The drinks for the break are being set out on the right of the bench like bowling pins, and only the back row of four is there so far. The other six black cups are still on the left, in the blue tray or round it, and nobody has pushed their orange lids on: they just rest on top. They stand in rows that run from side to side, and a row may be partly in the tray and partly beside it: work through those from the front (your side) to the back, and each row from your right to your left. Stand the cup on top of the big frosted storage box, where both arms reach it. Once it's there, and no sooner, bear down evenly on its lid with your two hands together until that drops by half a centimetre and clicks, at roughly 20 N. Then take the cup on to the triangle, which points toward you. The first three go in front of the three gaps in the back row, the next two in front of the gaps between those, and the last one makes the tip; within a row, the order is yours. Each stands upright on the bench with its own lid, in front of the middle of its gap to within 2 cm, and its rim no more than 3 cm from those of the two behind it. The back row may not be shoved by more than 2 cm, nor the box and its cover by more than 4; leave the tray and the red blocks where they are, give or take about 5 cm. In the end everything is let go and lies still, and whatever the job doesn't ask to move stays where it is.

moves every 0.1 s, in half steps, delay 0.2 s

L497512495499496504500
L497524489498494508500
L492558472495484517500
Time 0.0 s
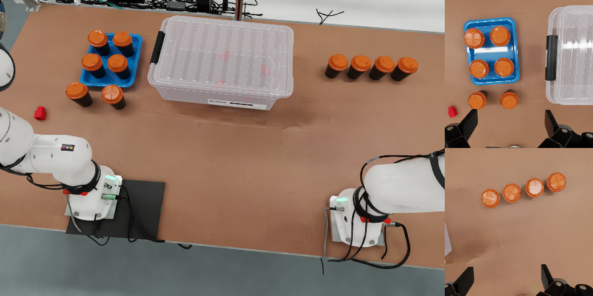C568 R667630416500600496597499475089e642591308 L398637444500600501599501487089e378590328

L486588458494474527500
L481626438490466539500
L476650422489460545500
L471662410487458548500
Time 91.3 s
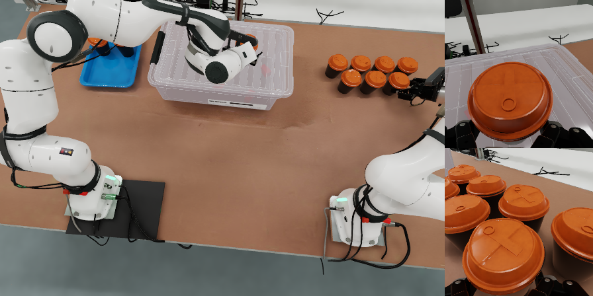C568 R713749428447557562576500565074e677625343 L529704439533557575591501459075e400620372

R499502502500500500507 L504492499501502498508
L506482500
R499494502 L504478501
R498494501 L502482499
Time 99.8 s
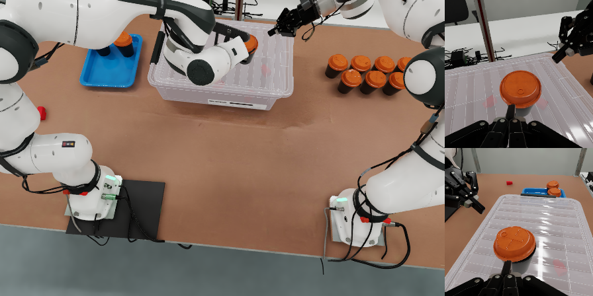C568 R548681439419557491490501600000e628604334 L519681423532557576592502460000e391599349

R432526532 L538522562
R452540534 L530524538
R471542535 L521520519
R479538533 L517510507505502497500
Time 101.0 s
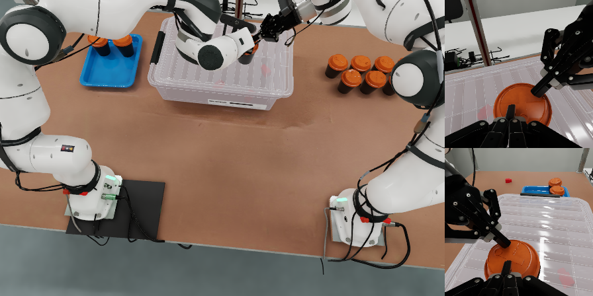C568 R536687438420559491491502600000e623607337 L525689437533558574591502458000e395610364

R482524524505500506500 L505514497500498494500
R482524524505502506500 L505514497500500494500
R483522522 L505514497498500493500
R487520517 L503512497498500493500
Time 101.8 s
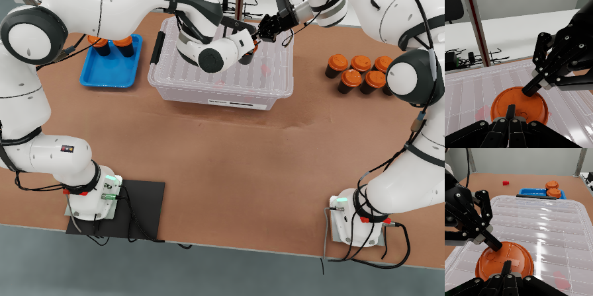C568 R534689442418557493491500600000e623609339 L525690437533557575591501459000e395610365

R501506496 L499508496
R501506496 L499506496
R501506496 L499506496
R501506496 L499506496
R501506496 L499506496
R501506496 L499506496
R501506496 L499506496
R501506496 L499506496
R501490496 L499492496
R501476496 L499478496
R501450496 L497452495
R504428495 L497428497
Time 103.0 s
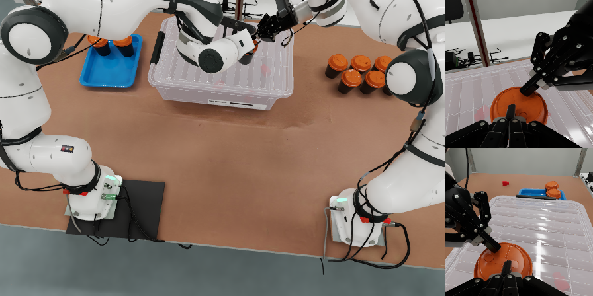C568 R533689442418557493491500600000e622610340 L526690437534557575591500459000e395610365

R521422492 L481420501499498502500
R539424487 L467416507501496502500
R563448477495498494540 L428428516503488505500
R581468472495498494540 L391444521505482506500
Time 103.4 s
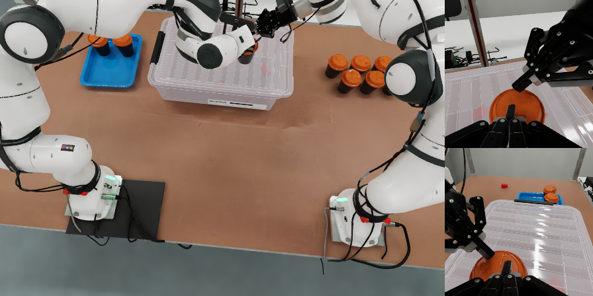C568 R532684444417556494491498600000e622609340 L526686437535558573591497459000e393610365

R584492471495498494540 L346458525506476508540
R581508468495498494540 L315468525508470509540
R567520464497498495540 L293472527508464507540
R557526465497498495540 L284474524510462507540e500404306
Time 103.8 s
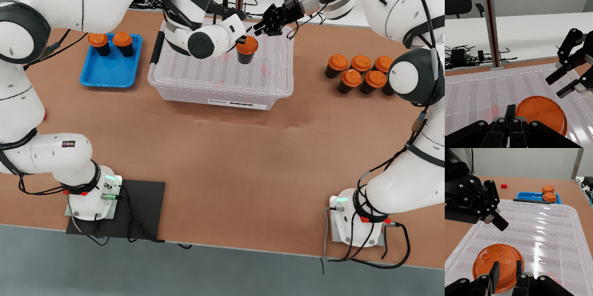C568 R538684445417556494492499600034e624609339 L514683442530560574594496466008e388605360

R548528466497498497536 L282476524510460509540e530414290
R544528472499498498523 L279474525512458510540
R542530479499498498510 L281466528514456510537
R542532486 L284458529516456509525
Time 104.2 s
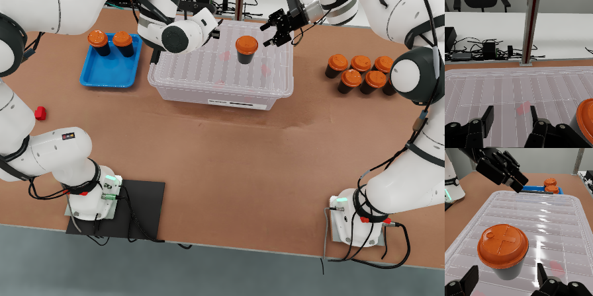C568 R544690443418557493491500600080e625609340 L490684447521562576597495478052e382597348

R537526488 L288458530515456507513
R535520490 L292460531513458506500
R528502490 L296462530511458505500
R522488490 L300464531511460503500
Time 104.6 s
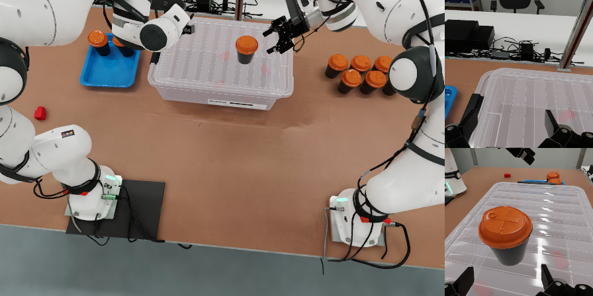C568 R547699442419558491490500599089e626610341 L456686454502561579600498498089e387591329

R518478489 L307472531510462503500
R518474489 L311478531510464503500
R518472489 L322496530511468503500
R518472489 L332512529511472503500
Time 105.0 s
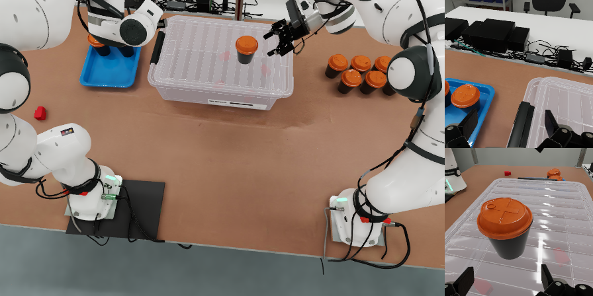C568 R548702442419558491490501599089e626611342 L427688460487561578598499517089e388590323

R516474488 L356542527510478503500
R513476485 L375566527508482502500
R509480484 L401594529506486502500
R505488485 L422612531504492501500
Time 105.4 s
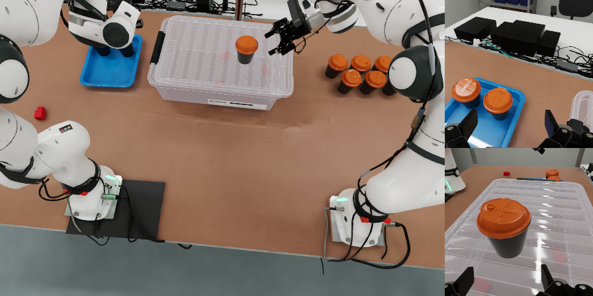C568 R550701443419558492491500600089e627611342 L402694463476559577595500530089e384590327

R501496490 L445624529
R499502496 L460628528502500499500
R498504499 L473626527502502499500
R497504503 L483622528504504501500
